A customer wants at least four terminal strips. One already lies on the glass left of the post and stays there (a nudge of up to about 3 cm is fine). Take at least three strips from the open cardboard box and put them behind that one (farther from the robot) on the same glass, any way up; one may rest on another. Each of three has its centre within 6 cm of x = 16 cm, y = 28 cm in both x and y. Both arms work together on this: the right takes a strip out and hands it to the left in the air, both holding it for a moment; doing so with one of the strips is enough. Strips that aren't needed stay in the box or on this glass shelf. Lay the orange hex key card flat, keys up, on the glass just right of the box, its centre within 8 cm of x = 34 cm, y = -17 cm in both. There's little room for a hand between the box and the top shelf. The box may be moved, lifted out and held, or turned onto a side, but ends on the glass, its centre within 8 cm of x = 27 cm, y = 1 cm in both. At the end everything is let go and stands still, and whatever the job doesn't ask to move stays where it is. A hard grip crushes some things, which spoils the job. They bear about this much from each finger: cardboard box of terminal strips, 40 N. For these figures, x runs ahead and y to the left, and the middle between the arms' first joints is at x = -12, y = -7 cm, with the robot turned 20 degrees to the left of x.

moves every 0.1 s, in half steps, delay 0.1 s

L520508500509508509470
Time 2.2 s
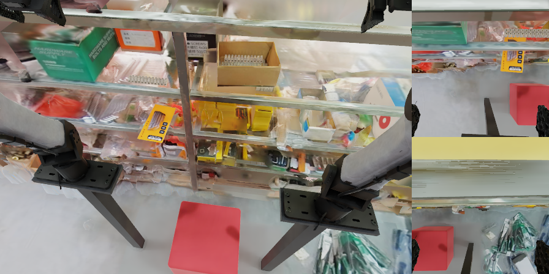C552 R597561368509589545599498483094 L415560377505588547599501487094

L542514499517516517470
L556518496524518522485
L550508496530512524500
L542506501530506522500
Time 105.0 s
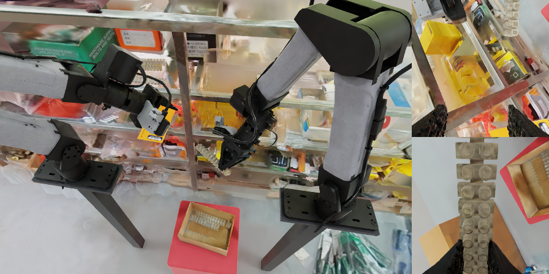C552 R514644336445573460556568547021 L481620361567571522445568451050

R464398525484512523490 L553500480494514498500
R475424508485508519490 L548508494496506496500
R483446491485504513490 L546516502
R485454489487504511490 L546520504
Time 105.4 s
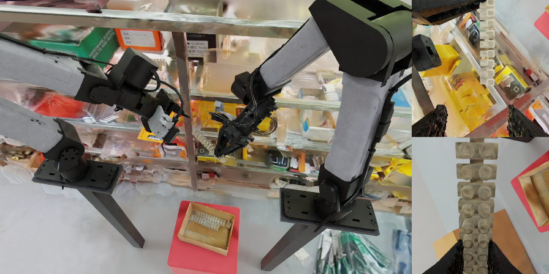C552 R511636340440569460554572543021 L488623357567572515440566454050

R485456493489504511490 L537508509500498494500
R484458495491504511490 L531504512500496494500
R484458497491502511490 L525506510498496496500
R486462499495502510490 L520514504
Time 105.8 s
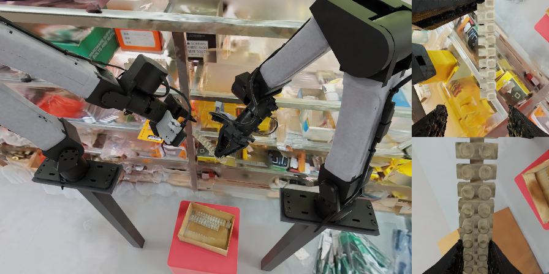C552 R510634340439567459554574541021 L492626358568572514440566455050

R488472501497502508490 L516514503496496500500
R494486498 L516514503496496500500
R498496498 L514514503494496502500
L514516503494496502500
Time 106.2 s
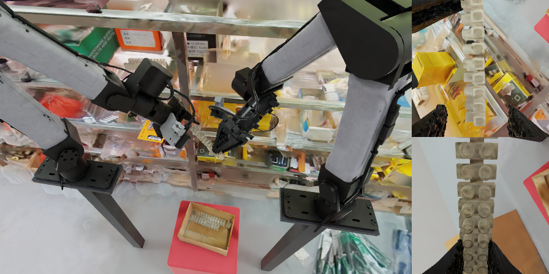C552 R509631340436564458551577539021 L494629358567573513439565455050

L512512503496496500500
L510508501496496500500
L506504502496496500500
L504504500496496500500
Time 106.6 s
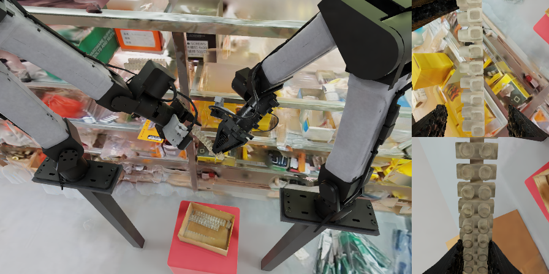C552 R509631339436564458551577539021 L495630358567573513439565455050

L504504500496494500500
L504504500494494500500
L502504500496496502500
hold
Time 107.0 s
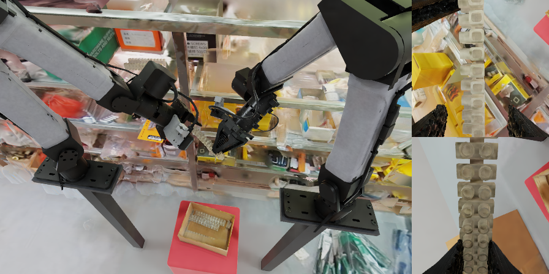C552 R509631339436564458551577539021 L495630358567573513439564453050

hold
L498504498
L496504498
L496504498
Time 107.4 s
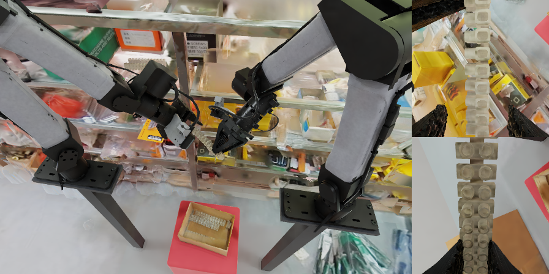C552 R509631340436564458551577539021 L496630358567573514440564452050

L498504498
L498504498
L498502498
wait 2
L500500500498500500460
L500498502500500500460
L502498502500500500477
L500500500498500500492
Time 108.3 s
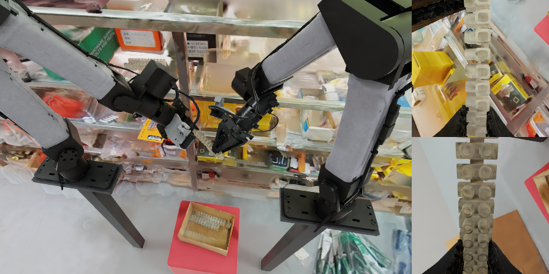C552 R509631340435564458551577539021 L496630358567573514440564452016

L500500500498500500492
L500500500498500500492
R500502500500500498525
R502502500500500498525
